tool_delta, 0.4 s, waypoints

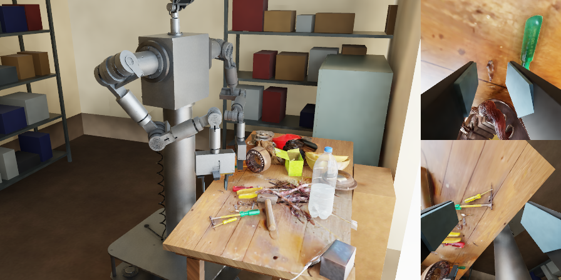R 16 695 1358, 0 100 0, -98 0 -18, 82. L 160 845 1901, 0 100 0, -4 0 100, 33. Base. Camera 879, 0 34 94, 100 0 0

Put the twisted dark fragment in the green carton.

R500500500499500501500 L500496518500500503496 B500500500
